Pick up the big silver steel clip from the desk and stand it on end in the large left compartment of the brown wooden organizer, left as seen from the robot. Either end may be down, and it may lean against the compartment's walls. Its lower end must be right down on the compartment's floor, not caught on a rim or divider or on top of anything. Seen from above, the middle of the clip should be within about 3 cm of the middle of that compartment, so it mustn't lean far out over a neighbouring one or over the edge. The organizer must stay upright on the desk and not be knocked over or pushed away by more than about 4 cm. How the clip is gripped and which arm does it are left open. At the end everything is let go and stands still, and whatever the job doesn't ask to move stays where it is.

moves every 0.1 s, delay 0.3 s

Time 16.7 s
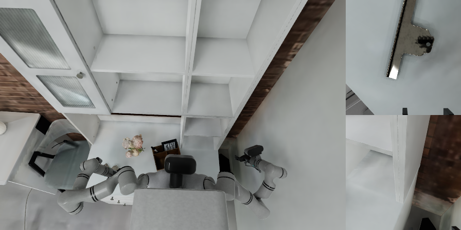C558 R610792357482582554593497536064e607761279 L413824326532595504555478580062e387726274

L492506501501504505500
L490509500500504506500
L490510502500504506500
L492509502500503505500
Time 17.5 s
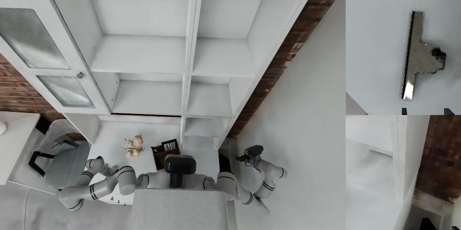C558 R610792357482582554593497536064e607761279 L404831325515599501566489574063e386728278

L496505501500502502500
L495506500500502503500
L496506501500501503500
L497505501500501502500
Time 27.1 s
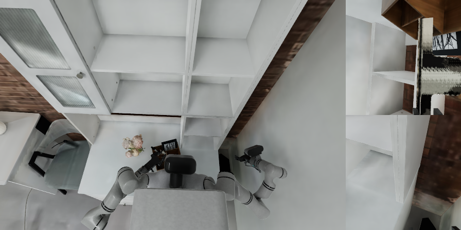C558 R610792357482582554593497536064e607761279 L484783354572501570430505571028e410751256

L501513497
L501513497499501499490
L502513497
L502513498
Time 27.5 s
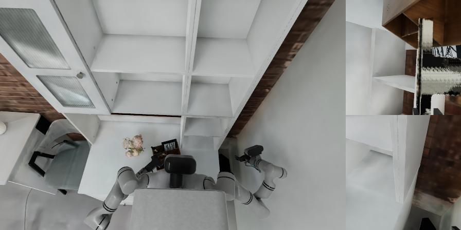C558 R610792357482582554593497536064e607761279 L484789353571501570430505571028e412754257

L501512498
L499511500498500497490
L498510502497500495490
L497509503497500495490
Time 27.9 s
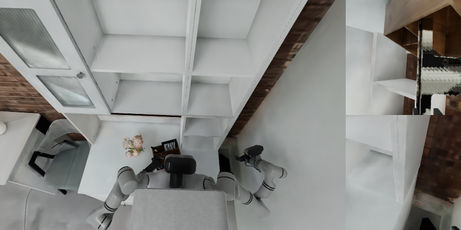C558 R610792357482582554593497536064e607761279 L484795352572502569431506572028e413757259

L498508503497500496490
L498507503497500496490
L497506503497500496490
L498505502498500497490
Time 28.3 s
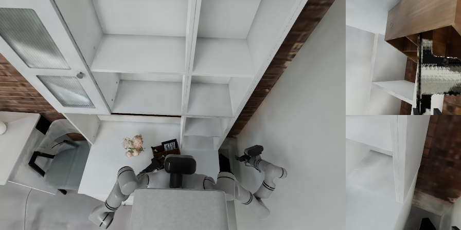C558 R610792357482582554593497536064e607761279 L483800353572500570431513571028e413761261

L498504502498500497490
L498504503497500497490
L498503503497500497490
L498503502498500497490
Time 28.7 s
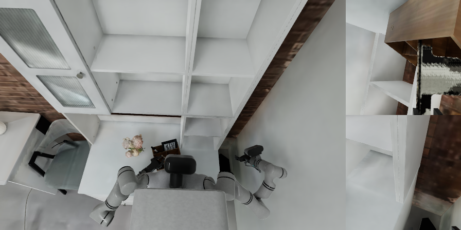C558 R610792357482582554593497536064e607761279 L482802353572499570432519571028e413763263

L498504501498500497490
L498503502498500497490
L498503502498501497490
L498503502498501497490
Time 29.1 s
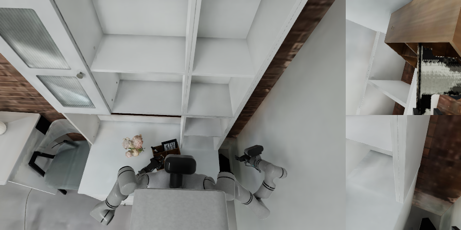C558 R610792357482582554593497536064e607761279 L481804354572499570432524570028e413764265

L499502502498500498490
L499502502498500498490
L499504501
L499505501498500498490
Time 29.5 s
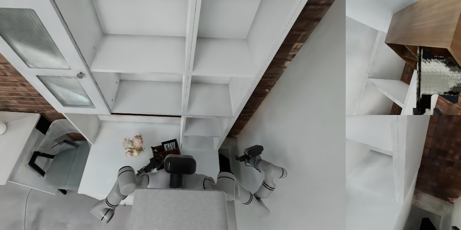C558 R610792357482582554593497536064e607761279 L480805355572498569434528569028e412765267

L499503501498500498490
L499502501
hold
hold
